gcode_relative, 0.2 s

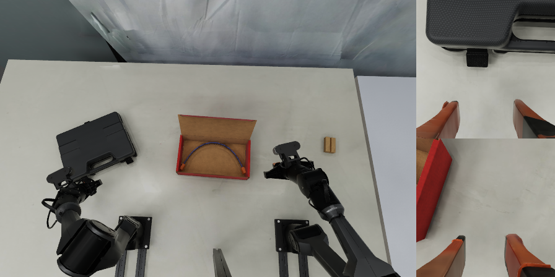R 235 -233 131, 37 9 -92, 25 -97 0, 36. L 141 473 76, 27 14 -95, 50 -87 1, 50. Camera 60 22 971, 31 0 -95, 2 -100 0

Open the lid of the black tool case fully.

T1 G91 G1 X-0.2 Y-0.8 Z0.2 A0.0 B0.0 C0.0 S36.0
T2 G91 G1 X10.1 Y10.1 Z-14.7 A-0.1 B0.0 C-0.7 S50.1
